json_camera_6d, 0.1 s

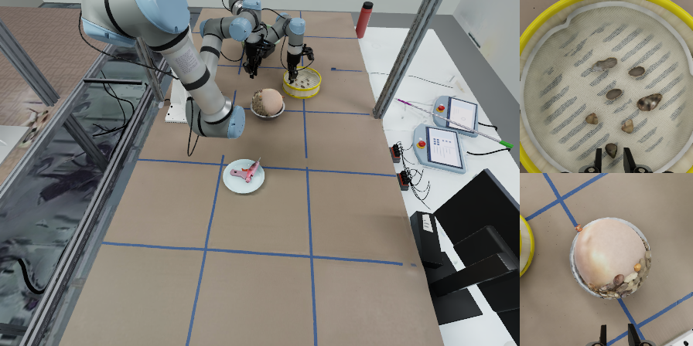R -31 -484 1306, 0 58 81, -56 67 -48, 27. L 181 -540 1531, 0 58 82, 18 80 -57, 27. Camera 995, 0 -58 -82
{"right": {"position": [-0.031, -0.484, 1.306], "rotation": [0.829, 0.457, -0.323, -0.560, 0.674, -0.482], "gripper": 0.027}, "left": {"position": [0.181, -0.540, 1.531], "rotation": [0.983, -0.147, 0.107, 0.182, 0.802, -0.569], "gripper": 0.027}}

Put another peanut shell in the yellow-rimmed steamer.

{"right": {"position": [-0.031, -0.484, 1.306], "rotation": [0.828, 0.457, -0.323, -0.560, 0.674, -0.482], "gripper": 0.028}, "left": {"position": [0.183, -0.544, 1.526], "rotation": [0.983, -0.149, 0.107, 0.184, 0.801, -0.570], "gripper": 0.027}}
